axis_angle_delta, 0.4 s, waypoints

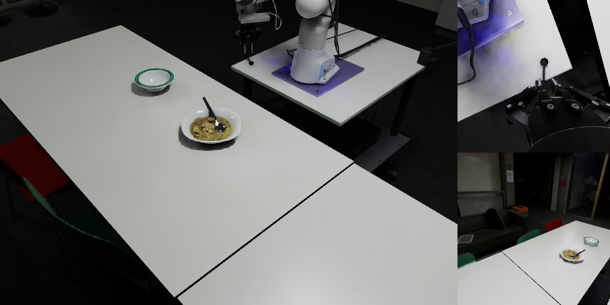R 59 -297 71, 7 15 -99, 90 -44 0, 28. Camera 1289 896 909, -52 -56 -65, -73 68 0

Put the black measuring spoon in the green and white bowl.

position: 0.9 1.9 -3.5; rotation: -0.70 0.53 0.48 0.6; gripper: 2.7
